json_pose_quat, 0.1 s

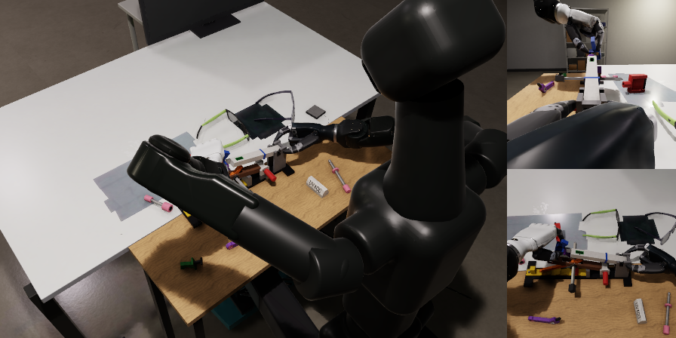R 481 -78 82, -1 100 0, 100 1 0, 36, tips -31 81 170, -32 138 177, -33 99 117, -52 101 114, -69 103 109. L 483 111 136, 25 -43 -87, 90 -23 37, 20, tips -7 90 172, -7 133 184, 6 98 122, 25 101 123, 44 103 122. Camera -267 552 1054, 55 -39 -74, -58 -81 0
{"right": {"position": [0.481, -0.078, 0.082], "rotation": [0.502, -0.498, -0.501, -0.500], "gripper": 0.036, "thumb": [-0.031, 0.081, 0.170], "index": [-0.032, 0.138, 0.177], "middle": [-0.033, 0.099, 0.117], "ring": [-0.052, 0.101, 0.114], "little": [-0.069, 0.103, 0.109]}, "left": {"position": [0.483, 0.111, 0.136], "rotation": [0.254, 0.785, 0.565, -0.025], "gripper": 0.020, "thumb": [-0.007, 0.090, 0.172], "index": [-0.007, 0.133, 0.184], "middle": [0.006, 0.098, 0.122], "ring": [0.025, 0.101, 0.123], "little": [0.044, 0.103, 0.122]}}

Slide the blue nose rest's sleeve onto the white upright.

{"right": {"position": [0.482, -0.079, 0.082], "rotation": [0.502, -0.497, -0.500, -0.500], "gripper": 0.000}, "left": {"position": [0.478, 0.098, 0.133], "rotation": [0.250, 0.788, 0.562, -0.024], "gripper": 0.000}}
